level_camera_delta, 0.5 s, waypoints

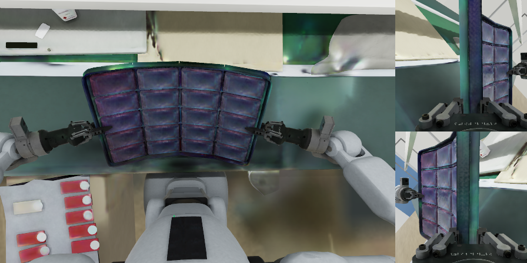R 214 743 37, -94 27 23, 35 70 62, 23. L -253 736 39, 93 25 27, 37 -70 -62, 22. Camera 950, 5 100 3, 100 -5 0

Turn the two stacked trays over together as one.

R506480500536487482477 L505484495533516523478
